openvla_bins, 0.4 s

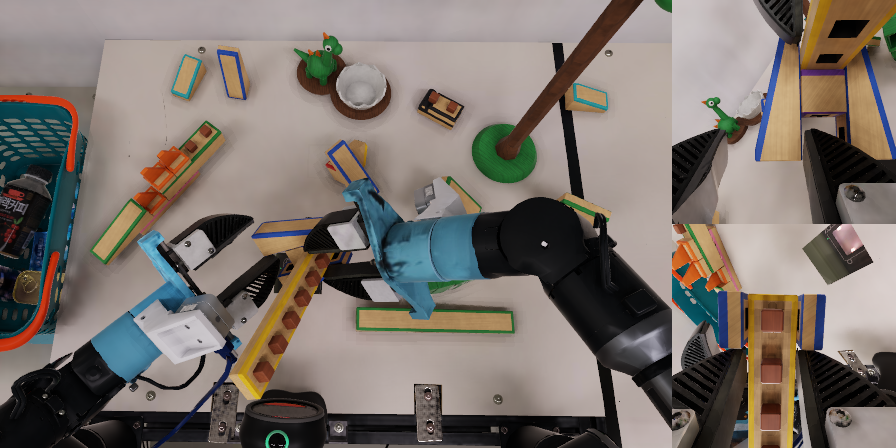R -11 40 531, -74 10 67, 47 79 40, 31. L -97 24 561, 68 -59 44, 44 81 39, 49. Camera 690, 0 -28 -96

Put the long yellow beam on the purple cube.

127 122 130 133 126 121 0 108 138 105 131 129 126 135
